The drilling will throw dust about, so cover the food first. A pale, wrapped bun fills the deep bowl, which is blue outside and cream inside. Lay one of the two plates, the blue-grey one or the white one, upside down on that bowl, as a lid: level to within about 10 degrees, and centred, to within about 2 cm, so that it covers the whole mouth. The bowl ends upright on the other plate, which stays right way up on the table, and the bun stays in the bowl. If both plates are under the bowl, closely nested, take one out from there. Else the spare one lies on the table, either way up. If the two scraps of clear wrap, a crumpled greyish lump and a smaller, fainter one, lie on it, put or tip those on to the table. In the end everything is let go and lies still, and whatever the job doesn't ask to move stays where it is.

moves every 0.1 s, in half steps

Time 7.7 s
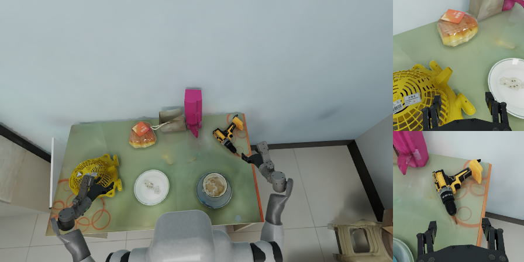C562 R568778363471556578593499536072e576772239 L383784325526557578595499469072e403761204

L507504495505508509500
L515508490510518515500
L529520477517530526490
L536526468524540535490
L542532463524544537486e507472453
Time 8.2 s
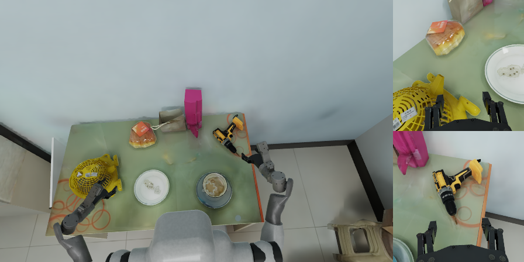C562 R568778363471556578593499536072e576772239 L388785322532551580584523451064e406760199

L540532464524542537491e501470460
L538536464524542539488
L538534466524542539492
L536536468524542537489
L536536470526544537492
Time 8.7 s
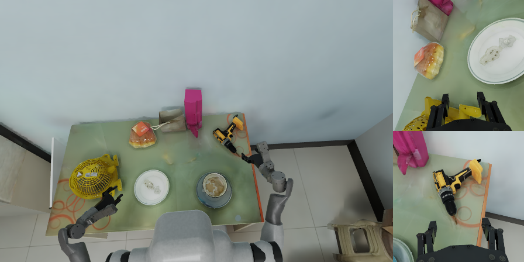C562 R568778363471556578593499536072e576772239 L399793313547546575539565435045e407756193

L533540472526544537489
L531540475526542537492
L529542479526542537490
L528546481528542535493
L526546487528542535491e465482508
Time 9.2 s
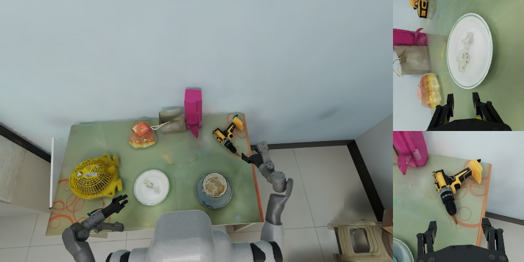C562 R568778363471556578593499536072e576772239 L406805307558548566489584448030e410760197

L521546488528542535494e428450496
L525544479520542532494e422440491
L529544473517540528500e438450497
L523530476512528517500e460466499
L516516484503514506500e480484500
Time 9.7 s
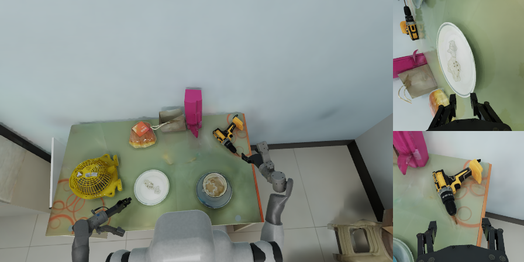C562 R568778363471556578593499536072e576772239 L409811305562551560463586465024e400753196

L505506492
hold
hold
hold
L509518507
L517536512
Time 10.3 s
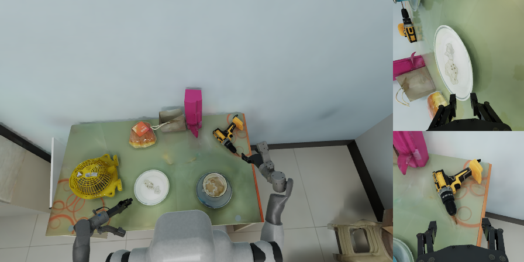C562 R568778363471556578593499536072e576772239 L411814305562552559462585465024e399753197

L526548519e475494521
L530550523e467490526
L532546518
L532534522
L522520523500500500492e485502523
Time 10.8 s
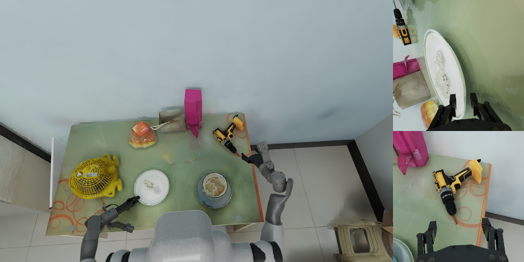C562 R568778363471556578593499536072e576772239 L417824311562552559463586465023e396754202

L516512516502500498492e478492518
L508508505500502500478
L504504500498502500482
L500496500500500500493
L502490502e484486502
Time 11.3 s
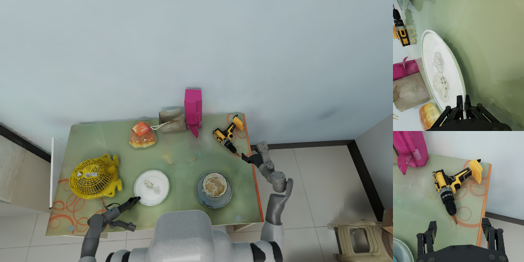C562 R568778363471556578593499536072e576772239 L419826312562552558462585464003e393753204

L502480504e480478500
L504472502
L504478502
L499486506
L502492504
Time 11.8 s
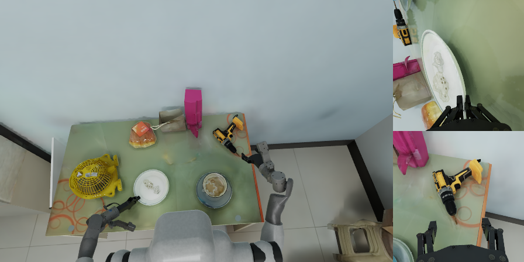C562 R568778363471556578593499536072e576772239 L419823311562552558462585464003e391749203

L502492504
L502492504
L501490506
L502492504
L502496502
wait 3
L512488499489492491497
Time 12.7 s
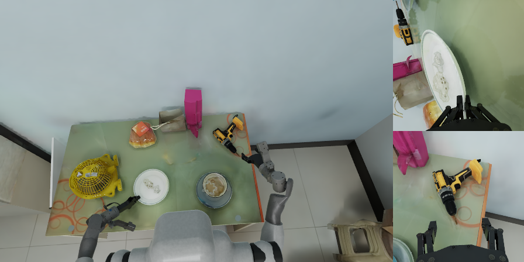C562 R568778363471556578593499536072e576772239 L419822312562552559464586463003e391749203

L523476497476482479497
L533466494467476472497
L535468490461472469497e488472483
L537466490459470467497e479464486
L538470488457472469497
